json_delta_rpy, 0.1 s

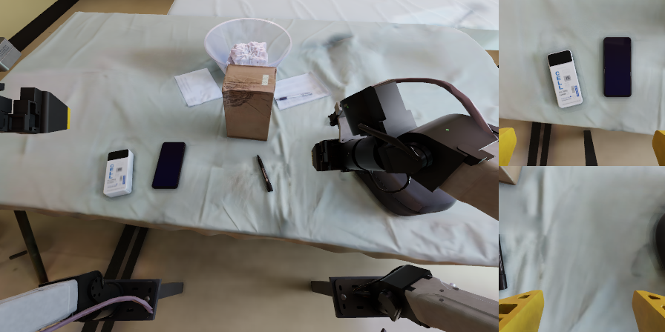R 293 -213 165, 51 2 -86, 7 -100 3, 59. L 275 347 314, 45 -3 -89, -3 -100 2, 93. Camera 45 -10 566, 48 -1 -87, -1 -100 0

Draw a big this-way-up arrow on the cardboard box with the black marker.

{"right": {"position": {"x": 1.1, "y": 0.1, "z": -4.1}, "rotation": {"roll": -0.7, "pitch": 0.7, "yaw": -0.1}, "grip": 0.64}, "left": {"grip": 1.00}}
